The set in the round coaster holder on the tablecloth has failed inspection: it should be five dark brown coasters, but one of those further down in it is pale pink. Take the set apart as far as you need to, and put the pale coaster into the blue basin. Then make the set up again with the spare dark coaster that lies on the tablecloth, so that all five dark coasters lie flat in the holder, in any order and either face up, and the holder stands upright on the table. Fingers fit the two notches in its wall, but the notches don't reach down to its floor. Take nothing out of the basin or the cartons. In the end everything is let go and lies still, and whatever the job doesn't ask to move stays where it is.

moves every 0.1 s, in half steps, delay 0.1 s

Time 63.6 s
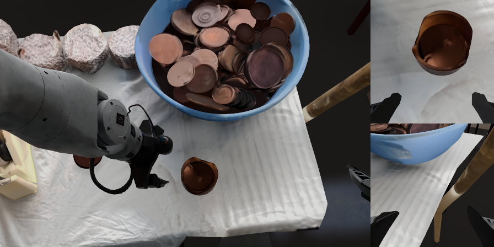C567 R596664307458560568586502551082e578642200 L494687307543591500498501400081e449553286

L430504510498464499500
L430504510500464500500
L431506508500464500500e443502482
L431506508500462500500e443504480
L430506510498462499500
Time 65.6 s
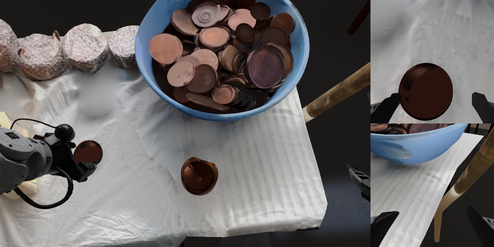C567 R596664307458560568586502551082e578642200 L442691315525591534580500440081e417555273

L489500503500494500500
L487500502500494500500
L489502501500494500500
L494500500
hold
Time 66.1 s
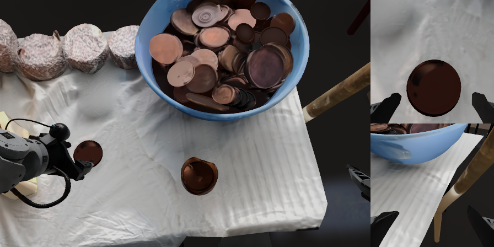C567 R596664307458560568586502551082e578642200 L439691316524591535583500444081e416555273

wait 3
L507510504
L512520510
L512520508
L509518505
L507516504
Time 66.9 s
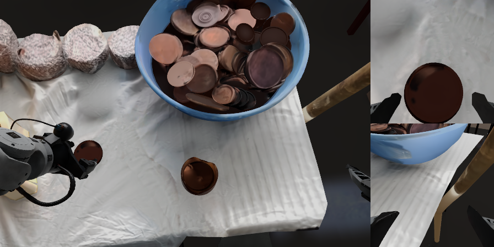C567 R596664307458560568586502551082e578642200 L441694317523591535583500444081e416558274

L505512506
L505510506
L505510506
L505512504
L505510504
